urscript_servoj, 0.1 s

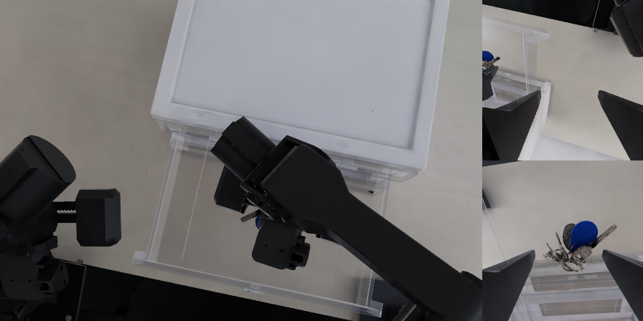R joints 55 90 65 -66 0 -115, 153 -69 104, 0 -2 -100, 17 98 -2, 86. L joints -42 46 58 -85 -2 130, 104 202 210, 23 -16 -96, -12 97 -19, 75. Camera 68 -18 869, 19 3 -98, 14 -99 0
servoj([0.9589, 1.5717, 1.1384, -1.1521, 0.0083, -2.0052]) # right
rq_move(0) # right
servoj([-0.7343, 0.8037, 1.0090, -1.4919, -0.0396, 2.2768]) # left
rq_move(33) # left

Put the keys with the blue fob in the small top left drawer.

servoj([0.9593, 1.5762, 1.1238, -1.1337, 0.0088, -2.0019]) # right
rq_move(35) # left
